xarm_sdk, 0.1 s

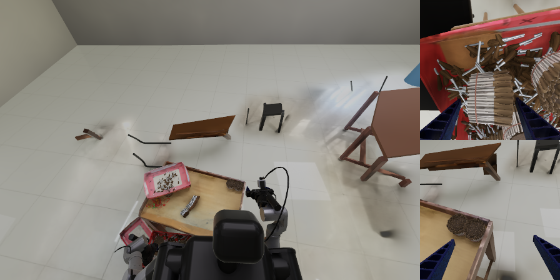R 443 -220 234, 82 12 -57, 13 -99 -2, 103. L 73 451 -147, -8 -16 -98, 97 -22 -4, 73. Camera -45 49 1302, 63 3 -77, 3 -100 -1
right.set_servo_cartesian([442.9, -219.6, 234.2, -177.6, -55.5, 5.5])
right.set_gripper_position(850)
left.set_servo_cartesian([72.6, 451.3, -147.4, -177.4, 9.8, 77.6])
left.set_gripper_position(602)

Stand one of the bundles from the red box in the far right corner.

left.set_servo_cartesian([72.0, 449.4, -153.5, -177.4, 9.9, 77.6])
left.set_gripper_position(596)
